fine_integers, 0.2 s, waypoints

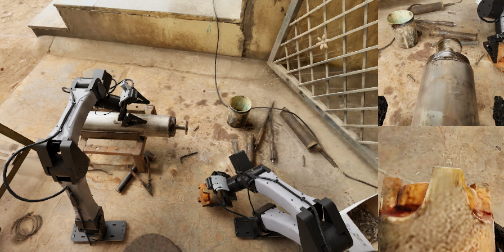R 115 -124 61, -11 73 -67, 99 15 1, 90. L 364 122 282, -2 -90 -43, -100 3 0, 93. Camera -151 -36 938, 56 -1 -83, -2 -100 -1
11525,-12446,6121,-15740,-18413,-7043,8974,36373,12213,28181,15014,-15432,9516,9318

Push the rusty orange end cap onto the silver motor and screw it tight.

11749,-11811,5177,-17430,-19290,-5794,4817,36378,12217,28199,15014,-15433,9518,9397
